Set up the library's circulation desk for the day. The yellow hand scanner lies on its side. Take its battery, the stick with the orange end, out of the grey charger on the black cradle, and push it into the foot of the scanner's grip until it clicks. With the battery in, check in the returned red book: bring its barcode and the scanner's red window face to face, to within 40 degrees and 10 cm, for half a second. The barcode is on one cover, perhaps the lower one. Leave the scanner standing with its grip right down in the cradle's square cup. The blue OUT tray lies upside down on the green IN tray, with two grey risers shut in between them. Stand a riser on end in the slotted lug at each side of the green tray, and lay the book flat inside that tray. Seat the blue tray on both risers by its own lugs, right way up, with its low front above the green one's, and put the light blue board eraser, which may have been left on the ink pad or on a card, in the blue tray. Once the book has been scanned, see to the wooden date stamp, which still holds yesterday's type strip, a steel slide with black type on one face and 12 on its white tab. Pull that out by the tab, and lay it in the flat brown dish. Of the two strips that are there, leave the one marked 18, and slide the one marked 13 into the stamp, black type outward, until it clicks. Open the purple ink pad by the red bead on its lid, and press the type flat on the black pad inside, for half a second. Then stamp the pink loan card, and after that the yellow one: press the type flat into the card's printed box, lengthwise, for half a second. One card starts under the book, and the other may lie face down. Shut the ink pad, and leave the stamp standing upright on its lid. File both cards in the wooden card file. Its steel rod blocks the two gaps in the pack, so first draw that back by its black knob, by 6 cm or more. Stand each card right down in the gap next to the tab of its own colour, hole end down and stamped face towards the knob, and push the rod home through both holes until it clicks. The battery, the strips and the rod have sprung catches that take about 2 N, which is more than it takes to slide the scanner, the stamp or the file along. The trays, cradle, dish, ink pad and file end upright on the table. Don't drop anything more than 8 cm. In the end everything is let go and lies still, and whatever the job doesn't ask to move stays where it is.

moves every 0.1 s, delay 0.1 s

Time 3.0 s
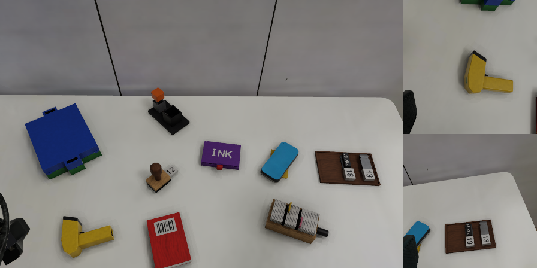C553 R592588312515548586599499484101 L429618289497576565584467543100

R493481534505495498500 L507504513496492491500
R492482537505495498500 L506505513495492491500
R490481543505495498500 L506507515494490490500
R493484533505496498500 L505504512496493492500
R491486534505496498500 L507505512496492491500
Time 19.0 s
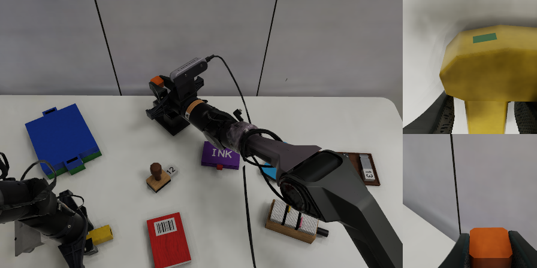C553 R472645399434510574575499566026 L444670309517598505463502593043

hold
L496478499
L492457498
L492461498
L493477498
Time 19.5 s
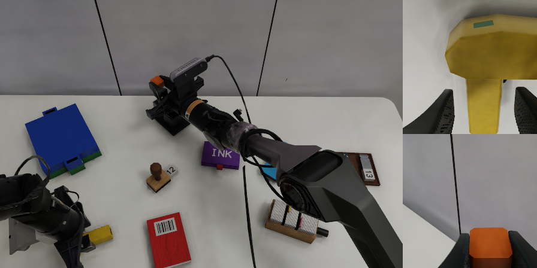C553 R472645399434510574575499566026 L444664309518598506461501592043

L495491500
L497495502
L497495504
L497495504
L498496503
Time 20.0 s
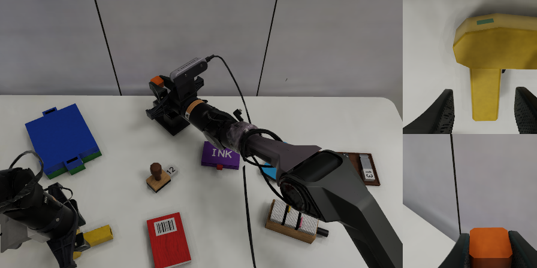C553 R472645399434510574575499566026 L443660308518598506461502592043

L499498501
hold
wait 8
L501508501
L503515501
L504519501
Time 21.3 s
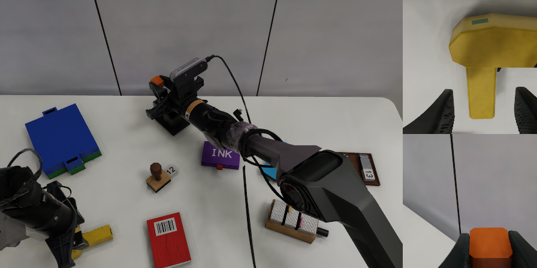C553 R472645399434510574575499566026 L443660308517598506462501592043

L503517499
L504515498
L504514498
L504515497
L504514497
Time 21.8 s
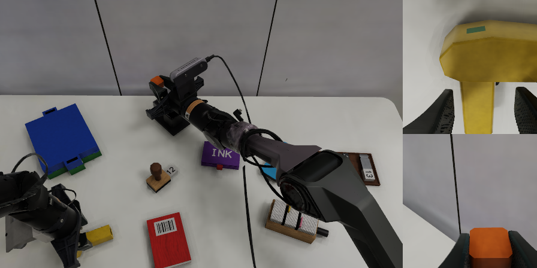C553 R472645399434510574575499566026 L443665309517598507461501592043

L504514497
L504513497
L504512496
L503509496
L503507496
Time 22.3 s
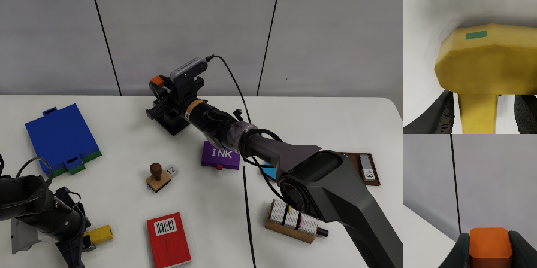C553 R472645399434510574575499566026 L443669310517598507461500592043

L502506496
L502505496
L502505496499501500460
L502505496499501500460
L502504497500501500470
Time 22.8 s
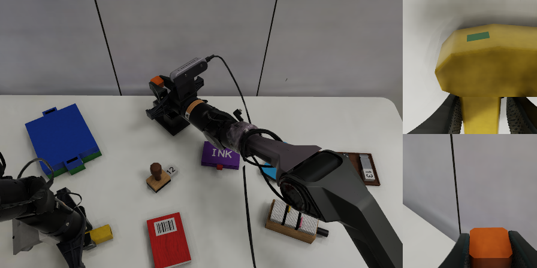C553 R472645399434510574575499566026 L444669310517598507461501592031

L501504497500501500470
L501504497500501500470
L501503497
L501503497
L501504497
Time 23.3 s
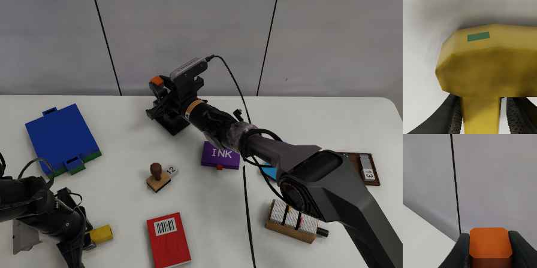C553 R472645399434510574575499566026 L444669309517598507462500593031

L501504497
L501504497
L501503497
L501504497
L501504497
L501504497499499500514
L501504497499499500513
L501504497499499500511
L501502498
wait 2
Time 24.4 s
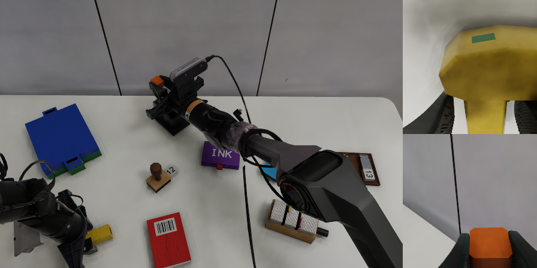C553 R472645399434510574575499566026 L444670309517598506462501593043

L496479498
L492457497
L493461498
L494476499
L496491500
L496495502
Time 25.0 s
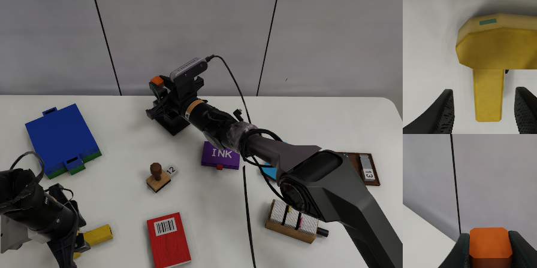C553 R472645399434510574575499566026 L443661307518598505462502592043

L497495504
L497496503
L498497502
hold
hold
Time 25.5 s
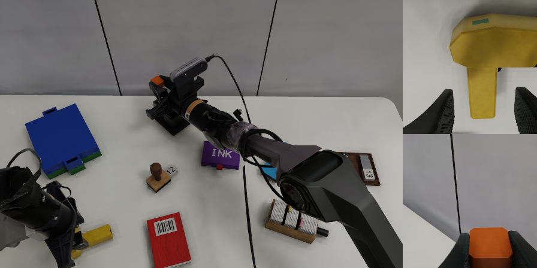C553 R472645399434510574575499566026 L442660308517598506462501592043

hold
hold
L501500500
hold
hold
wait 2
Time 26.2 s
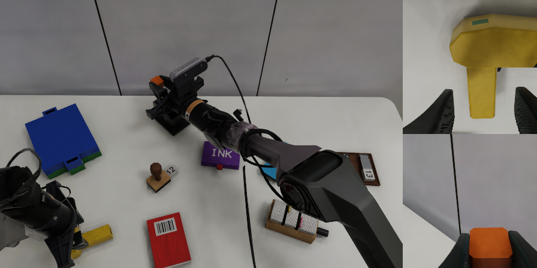C553 R472645399434510574575499566026 L442660308517598506461501592043

hold
L502509501
L503516501
L504520501
L504517499
L504515498
L504514497
L504515497
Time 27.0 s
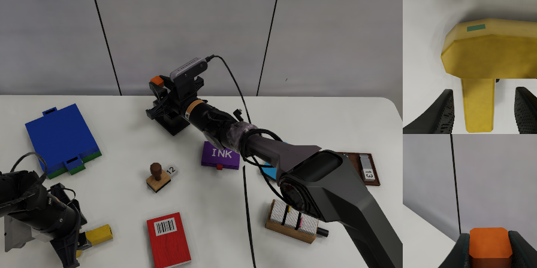C553 R472645399434510574575499566026 L443664309517598507461500592043

L504514497
L504514497
L504513497
L504512496
L503510496
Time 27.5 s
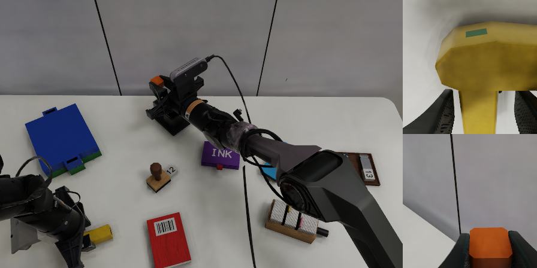C553 R472645399434510574575499566026 L443668310517598507461500592043

L502507496
L502506495
L502505495
L502505495499500499460
L502505495499500499460
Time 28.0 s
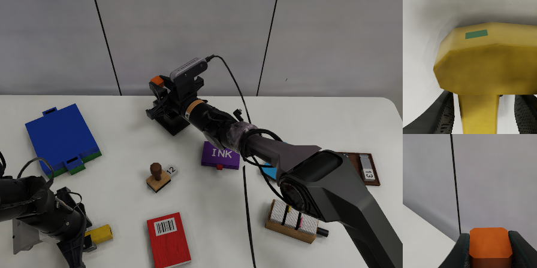C553 R472645399434510574575499566026 L444669310517598507461500592037

L501504496499500500470
L500504496499500500470
L500504496499500500470
L500504496
L500504496
L500504496
L500504496
L500504496
L500504496
L500504496
L500504496
L500504496499499500514
L500504496499499500514
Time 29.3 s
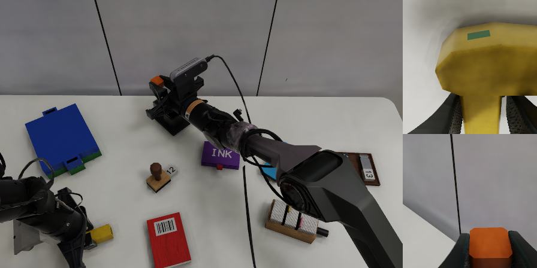C553 R472645399434510574575499566026 L444669310518598507462500592031

L500504496499499500512
L500502498
hold
hold
L497479498
L493457497
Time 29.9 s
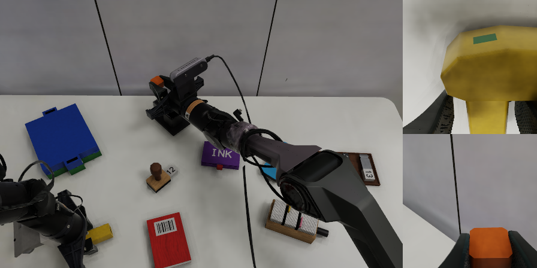C553 R472645399434510574575499566026 L444670309518598507461500592043

L493462498
L493477499
L495491500
L497494503
L497494504
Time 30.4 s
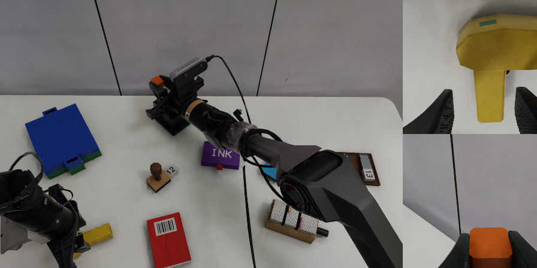C553 R472645399434510574575499566026 L443661307518598506462502592043

L497494504
L498495503
L499497502
hold
hold
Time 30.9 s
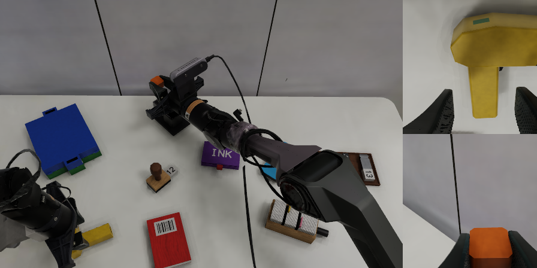C553 R472645399434510574575499566026 L443660308518598507461501592043

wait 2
L504506502500499500500
L509512505500498500500
L508512505
L507515504
L506516503
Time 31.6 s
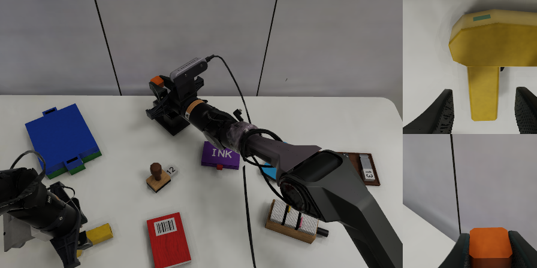C553 R472645399434510574575499566026 L444662309517598507460501591043

L506517501
L505513499
L504512498
L504512497
L504513497
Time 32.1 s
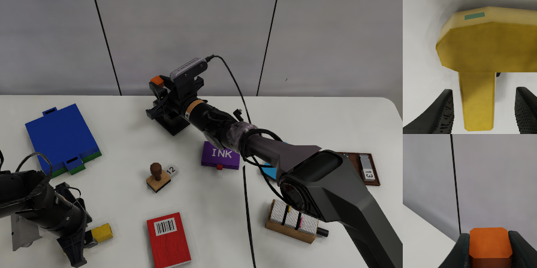C553 R472645399434510574575499566026 L445665311517598508459500591043

L504514497
L504514497
L503511497
L503508496
L502506496
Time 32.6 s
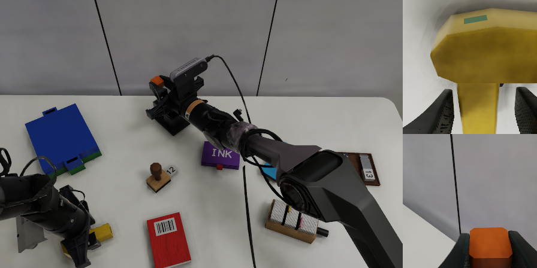C553 R472645399434510574575499566026 L445669311517598508459500591043

L502505496
L502505495
L502505496498500500460
L502504496499500500460
L501502498499499500472
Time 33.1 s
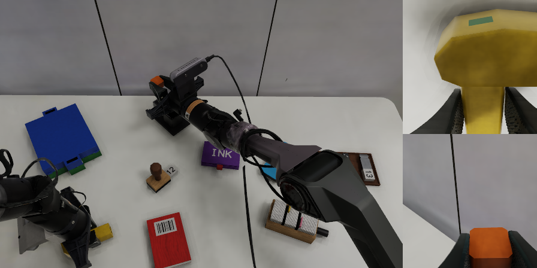C553 R472645399434510574575499566026 L446669310517598507459501591027

L501502499500499500475
L501502499500500500475
L501502499500500500475
L501502498
L501502499
L501502499
L501502499
L501502499
L501502499
L501502499
L501502498
R496495496497499507490 L501488500
R492491492495498514490 L501475500
R490488490493498518490 L504470515503499498490
R490486489493498519490 L506471529506499496490
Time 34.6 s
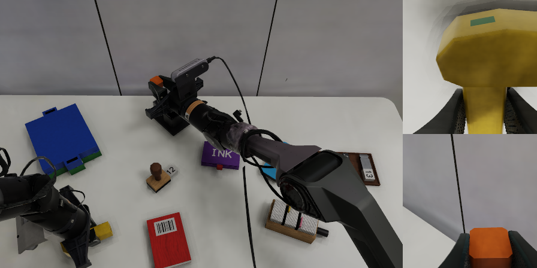C553 R472644398433507574574506567026 L446666311518598507458501591026

R491488490493498516490 L507476535508500495490
R494488492494499515490 L508478539509499494490
R495487493494499515490 L508480542510499494490
R496487493494499516490 L508481543509499494490
R496487493494499516490 L508482544509500494490
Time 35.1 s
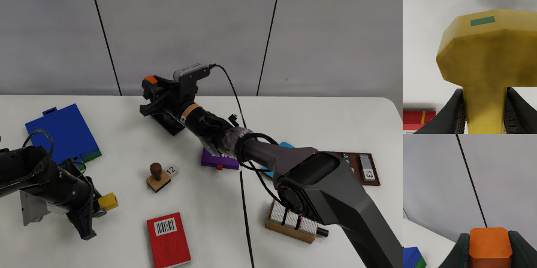C553 R469640395432499573570527566026 L449658324524595517458494591026

R496487492494499516490 L507482545510500494490
R497488492494498515490 L507482545510500494490
R498488493494498516490 L506481546510499494490
R499488494494499516490 L505481547510499493490
R500488494494499516490 L504481546511500493490
